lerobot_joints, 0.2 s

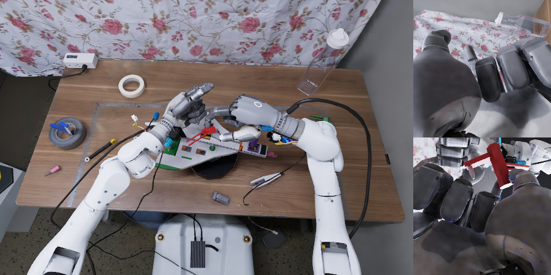R joints -42 -22 -1 -106 0 36 55, 441 -8 378, -18 81 -55, -73 -49 -47, 14, tips -35 -155 230, -33 -178 232, -13 -144 135, 8 -147 132, 28 -154 129. L joints 45 33 20 -121 -77 23 22, 576 -3 381, 16 -89 42, 71 -20 -68, 28, tips -60 147 225, -59 183 225, -25 147 126, -5 154 128, 13 161 121. Camera 149 4 947, 43 0 -90, 2 -100 1
{"right_j1.pos": -42.2, "right_j2.pos": -22.5, "right_j3.pos": -1.5, "right_j4.pos": -106.2, "right_j5.pos": 0.1, "right_j6.pos": 36.4, "right_j7.pos": 54.8, "right_grip.pos": 15, "right_thumb_x.pos": -35.2, "right_thumb_y.pos": -155.1, "right_thumb_z.pos": 229.8, "right_index_x.pos": -33.2, "right_index_y.pos": -177.7, "right_index_z.pos": 231.7, "right_middle_x.pos": -13.0, "right_middle_y.pos": -144.2, "right_middle_z.pos": 134.9, "right_ring_x.pos": 7.9, "right_ring_y.pos": -146.9, "right_ring_z.pos": 131.7, "right_little_x.pos": 28.5, "right_little_y.pos": -154.0, "right_little_z.pos": 128.9, "left_j1.pos": 44.6, "left_j2.pos": 33.4, "left_j3.pos": 20.3, "left_j4.pos": -121.2, "left_j5.pos": -77.3, "left_j6.pos": 22.7, "left_j7.pos": 21.6, "left_grip.pos": 29, "left_thumb_x.pos": -59.8, "left_thumb_y.pos": 146.8, "left_thumb_z.pos": 224.5, "left_index_x.pos": -59.4, "left_index_y.pos": 183.3, "left_index_z.pos": 225.0, "left_middle_x.pos": -24.8, "left_middle_y.pos": 147.1, "left_middle_z.pos": 125.9, "left_ring_x.pos": -5.4, "left_ring_y.pos": 153.7, "left_ring_z.pos": 128.3, "left_little_x.pos": 12.7, "left_little_y.pos": 160.8, "left_little_z.pos": 120.6}

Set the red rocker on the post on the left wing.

{"right_j1.pos": -35.4, "right_j2.pos": -25.8, "right_j3.pos": -5.9, "right_j4.pos": -96.8, "right_j5.pos": 1.5, "right_j6.pos": 28.0, "right_j7.pos": 61.2, "right_grip.pos": 0, "right_thumb_x.pos": -35.2, "right_thumb_y.pos": -155.0, "right_thumb_z.pos": 229.8, "right_index_x.pos": -33.1, "right_index_y.pos": -177.5, "right_index_z.pos": 231.6, "right_middle_x.pos": -13.0, "right_middle_y.pos": -144.2, "right_middle_z.pos": 134.9, "right_ring_x.pos": 7.9, "right_ring_y.pos": -146.9, "right_ring_z.pos": 131.7, "right_little_x.pos": 28.5, "right_little_y.pos": -154.0, "right_little_z.pos": 128.9, "left_j1.pos": 44.6, "left_j2.pos": 33.4, "left_j3.pos": 20.3, "left_j4.pos": -121.2, "left_j5.pos": -77.3, "left_j6.pos": 22.7, "left_j7.pos": 21.6, "left_grip.pos": 31, "left_thumb_x.pos": -59.8, "left_thumb_y.pos": 146.8, "left_thumb_z.pos": 224.5, "left_index_x.pos": -59.3, "left_index_y.pos": 183.2, "left_index_z.pos": 225.0, "left_middle_x.pos": -24.8, "left_middle_y.pos": 147.1, "left_middle_z.pos": 125.9, "left_ring_x.pos": -5.4, "left_ring_y.pos": 153.7, "left_ring_z.pos": 128.3, "left_little_x.pos": 12.7, "left_little_y.pos": 160.8, "left_little_z.pos": 120.6}
